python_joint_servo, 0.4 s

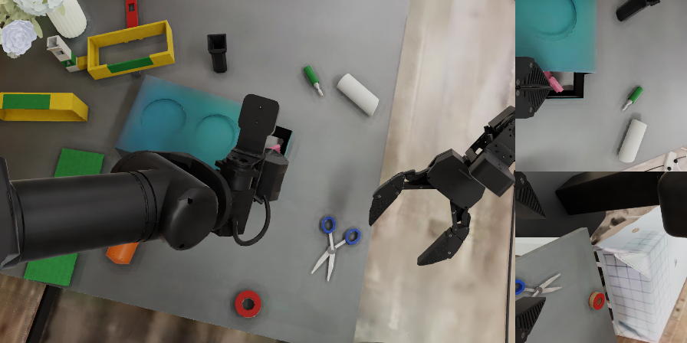R joints -31 -52 40 -90 -25 -19 101, 314 -152 87, -52 63 -58, 72 68 10, 92. L joints 59 152 41 -116 141 5 36, 486 25 88, 45 -21 -87, -43 -90 0, 0. Camera 197 81 901, 31 -4 -95, -12 -99 0
right.servo_j([-0.533, -0.912, 0.698, -1.574, -0.437, -0.326, 1.767])
right.gripper.move(0.092)
left.servo_j([1.025, 2.657, 0.724, -2.021, 2.460, 0.086, 0.624])
left.gripper.move(0.000)

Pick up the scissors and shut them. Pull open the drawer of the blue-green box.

right.servo_j([-1.065, -0.599, 1.238, -1.098, -0.379, -0.480, 1.810])
